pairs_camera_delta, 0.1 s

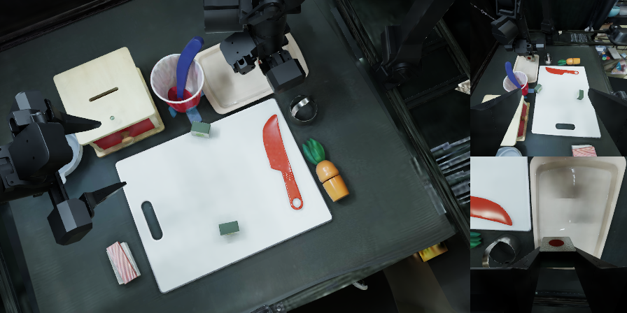R 62 -188 843, 5 23 97, -43 -87 23, 35. L -173 -1 572, 71 -20 67, 43 88 -20, 86. Camera 870, 0 -22 -98

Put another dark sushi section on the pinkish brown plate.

R: position x=+6 y=-9 z=+7 rotation rx=+0.1 ry=+0.1 rz=+0.8 grip=-7 | L: position x=+0 y=+0 z=+0
